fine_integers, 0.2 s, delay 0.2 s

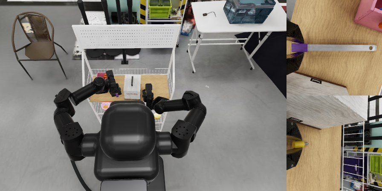R 562 -117 37, 81 6 -58, 7 -100 -1, 13. L 514 126 47, 19 -1 -98, 26 -96 6, 17. Camera -196 -49 1268, 50 -3 -87, -3 -100 2
56167,-11713,3679,-27632,-886,-14138,1305,51422,12612,4671,30606,4216,2912,1733

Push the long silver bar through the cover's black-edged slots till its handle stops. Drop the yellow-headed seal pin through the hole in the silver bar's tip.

56183,-11716,5175,-27609,-881,-14175,0,51456,12583,5338,30601,4160,2941,0
